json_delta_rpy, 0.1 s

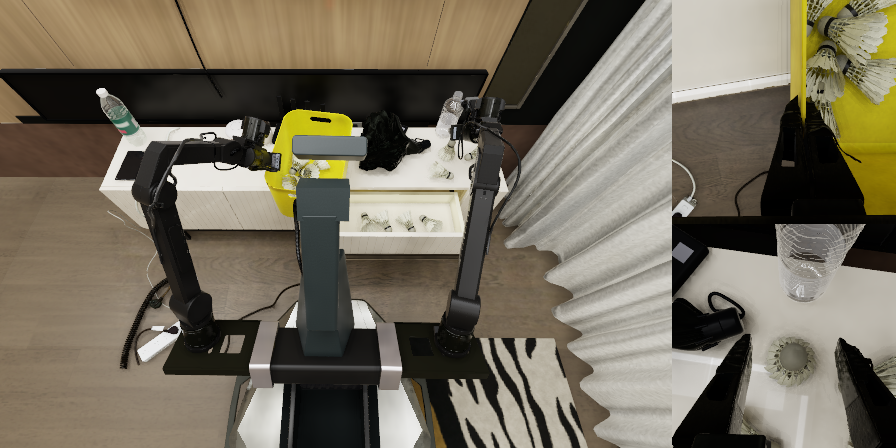R 625 -434 134, 76 11 -64, 13 -99 -1, 53. L 431 183 180, 56 -13 -82, -14 -99 5, 3. Camera -198 -29 950, 48 1 -88, 2 -100 0

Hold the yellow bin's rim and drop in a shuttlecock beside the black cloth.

{"right": {"position": {"x": 0.5, "y": -0.3, "z": -3.4}, "grip": 0.54}, "left": {"grip": 0.00}}
